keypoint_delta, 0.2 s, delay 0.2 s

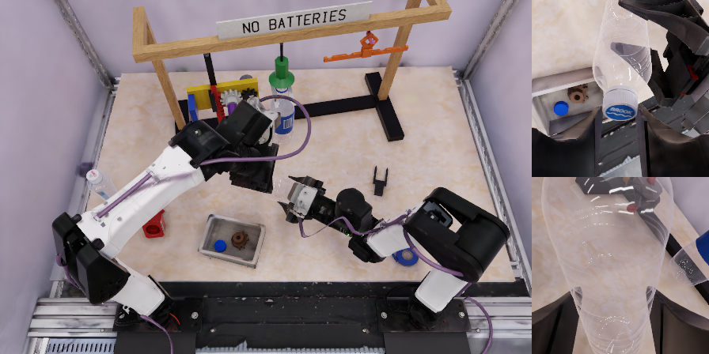R 18 848 435, -84 10 54, 44 -48 76, 59. L -34 735 392, 37 87 33, 89 -23 -39, 29. Camera 960, -3 87 49, 100 4 0

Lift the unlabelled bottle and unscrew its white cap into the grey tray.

R499498501518477531483515468 L499495495471499532531496473
